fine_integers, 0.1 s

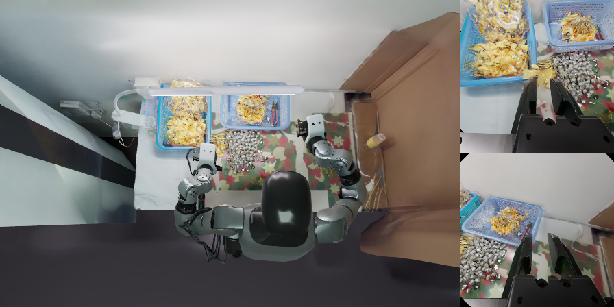R 353 -93 183, 82 26 -51, 30 -95 -1, 22. L 230 223 117, 74 -3 -68, -4 -100 -1, 19. Camera 2 133 1129, 22 2 -98, 8 -100 0
35300,-9307,18339,-25714,-3904,-14663,2240,23023,22345,11721,28640,-651,12602,1918

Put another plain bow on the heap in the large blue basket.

35307,-9305,18322,-25716,-3897,-14673,2158,23501,22751,11671,28642,-191,12741,1218
